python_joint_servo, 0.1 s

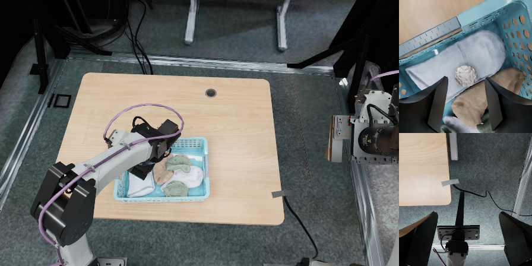R joints -11 85 109 -86 -4 -9, 276 -355 306, 47 -1 -88, -1 -100 1, 87. L joints -32 110 79 -66 -34 -102, 318 193 59, 21 53 -82, 93 -36 0, 53. Camera 18 -3 871, 47 1 -88, 4 -100 1
right.servo_j([-0.188, 1.485, 1.906, -1.506, -0.075, -0.164])
right.gripper.move(0.087)
left.servo_j([-0.552, 1.926, 1.386, -1.150, -0.596, -1.784])
left.gripper.move(0.053)

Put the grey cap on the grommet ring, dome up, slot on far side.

left.servo_j([-0.554, 1.931, 1.374, -1.135, -0.604, -1.785])
